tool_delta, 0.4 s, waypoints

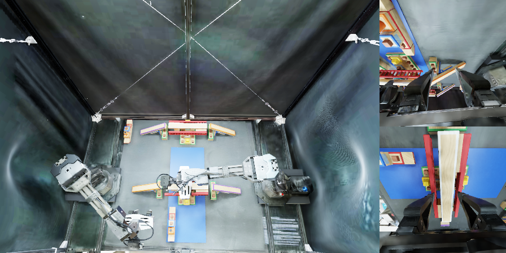R -11 1114 222, -1 100 0, -1 0 100, 53. L -214 1115 103, 10 91 40, -99 10 3, 52. Camera 1233, 1 89 45, 100 -1 0

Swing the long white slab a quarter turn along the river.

R500501500500500501496 L500500500500500500501
